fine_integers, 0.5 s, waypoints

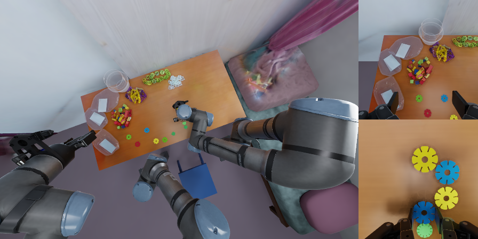R 331 -65 21, 0 0 -100, 0 -100 0, 38. L 369 369 422, 48 1 -88, 1 -100 -1, 88. Camera 249 -14 890, 9 -3 -100, -35 -94 -1
33072,-6498,2127,-31401,22,16,3846,36891,36931,42183,-30363,-79,-7724,8758

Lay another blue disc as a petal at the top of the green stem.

33024,-6626,1512,-31489,-10,-120,5346,36892,36930,42188,-30363,-78,-7725,8760
